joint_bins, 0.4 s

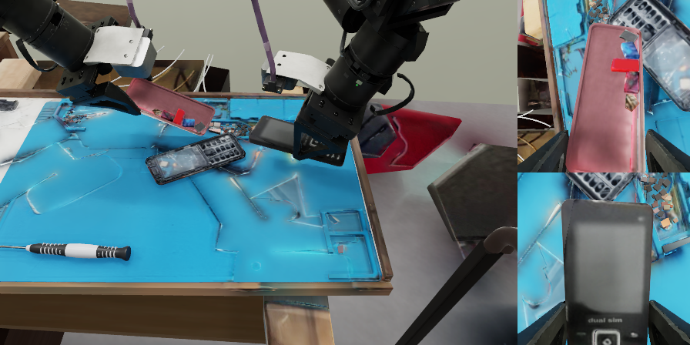R joints 29 107 70 -37 -17 -43, 324 -79 68, 10 38 -92, 96 -28 -1, 53. L joints -10 106 67 -30 30 88, 382 161 87, 23 -54 -81, -93 12 -34, 52. Camera -62 -29 429, 66 2 -75, 5 -100 2

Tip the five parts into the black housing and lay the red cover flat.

128 128 128 128 128 128 129 112 98 93 170 98 137 129
